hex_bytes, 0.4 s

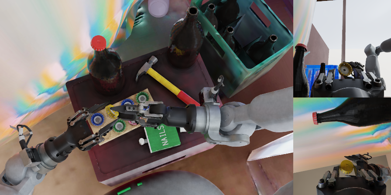R -75 843 203, -99 -12 6, -13 99 -12, 35. L -84 846 203, 79 -44 43, 46 -4 -89, 46. Camera 1389, 0 96 27, 100 0 0

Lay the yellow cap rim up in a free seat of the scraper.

800800800800800800FFF81C8167D99D46BC93286B
